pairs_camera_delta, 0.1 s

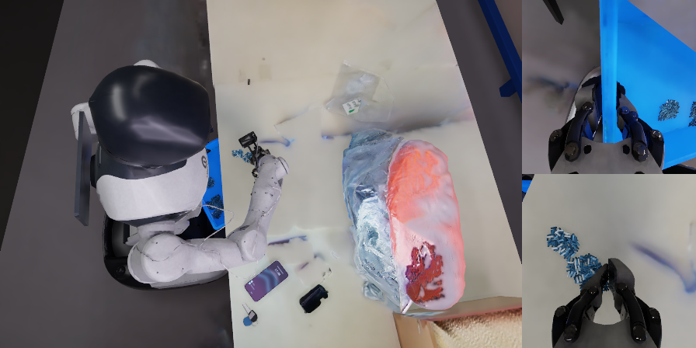R -22 -94 1448, -29 -35 89, 86 -51 8, 0. L -248 -111 1558, 54 23 81, 47 71 -52, 7. Camera 1368, 0 -30 -95

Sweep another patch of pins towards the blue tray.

R: position x=-41 y=+20 z=-6 rotation rx=+0.1 ry=-0.7 rz=-0.3 | L: position x=+0 y=+0 z=+0 rotation rx=+0.0 ry=+0.0 rz=+0.0 grip=-7
